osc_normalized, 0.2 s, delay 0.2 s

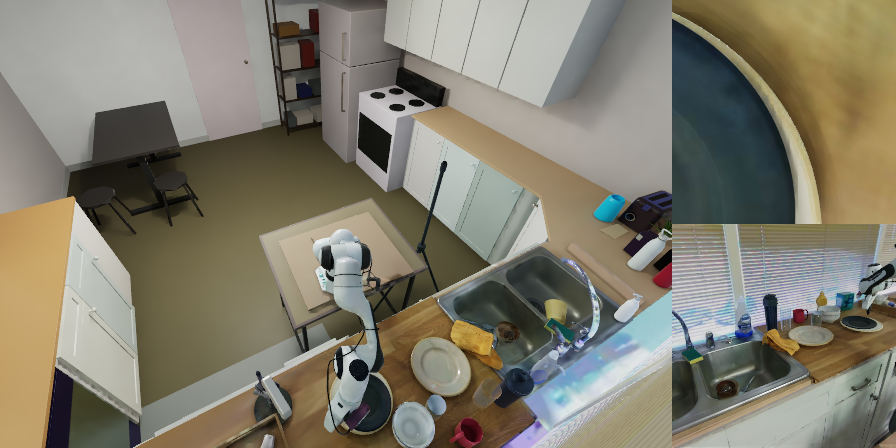R 670 -346 58, 10 -26 -96, 32 -90 28, 4. Camera 973 -524 1436, -64 34 -69, 47 88 0

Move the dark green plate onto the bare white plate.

[0.005, 0.000, -0.016, 0.000, 0.000, 0.000, 0.88]
